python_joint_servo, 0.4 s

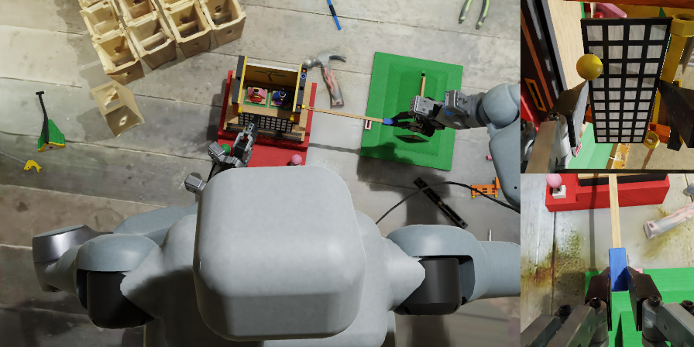R joints -62 33 11 78 8 5 -66, 364 -330 188, 12 59 -80, 98 -20 0, 14. L joints 55 -56 49 -82 -143 -30 34, 381 16 143, 86 -42 -29, 30 -5 95, 58. Camera 13 18 1544, 17 -1 -99, -3 -100 0
right.servo_j([-1.088, 0.571, 0.191, 1.369, 0.147, 0.089, -1.147])
right.gripper.move(0.014)
left.servo_j([0.962, -0.972, 0.853, -1.430, -2.492, -0.519, 0.600])
left.gripper.move(0.058)

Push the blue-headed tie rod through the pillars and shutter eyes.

right.servo_j([-1.090, 0.570, 0.190, 1.370, 0.146, 0.087, -1.148])
right.gripper.move(0.000)
left.servo_j([0.960, -0.972, 0.849, -1.430, -2.489, -0.519, 0.598])
left.gripper.move(0.017)
